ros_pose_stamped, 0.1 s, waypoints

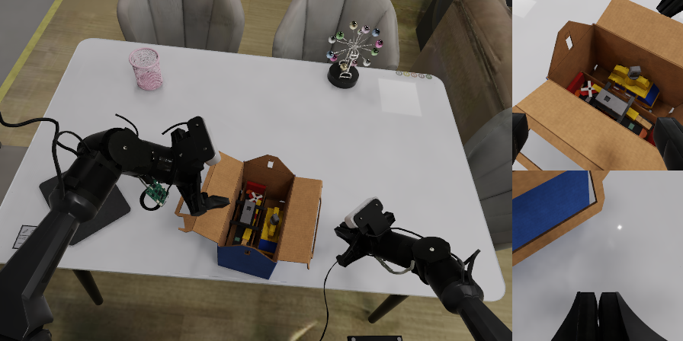R 289 -202 106, 51 44 -74, 67 -75 1, 0. L 322 87 248, 29 -61 -74, -94 -34 -8, 89. Camera 6 47 814, 51 -6 -86, 3 -100 9
right_pose: {position: {x: 0.2889, y: -0.2024, z: 0.1056}, orientation: {x: -0.871, y: -0.333, z: -0.339, w: 0.126}}
right_gripper: {position: 0.0000}
left_pose: {position: {x: 0.3223, y: 0.0872, z: 0.2481}, orientation: {x: 0.755, y: -0.546, z: 0.317, w: 0.175}}
left_gripper: {position: 0.0889}

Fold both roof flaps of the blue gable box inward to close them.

right_pose: {position: {x: 0.2913, y: -0.1927, z: 0.1005}, orientation: {x: -0.849, y: -0.352, z: -0.367, w: 0.144}}
left_pose: {position: {x: 0.3208, y: 0.0858, z: 0.2542}, orientation: {x: 0.764, y: -0.521, z: 0.324, w: 0.199}}
left_gripper: {position: 0.0898}
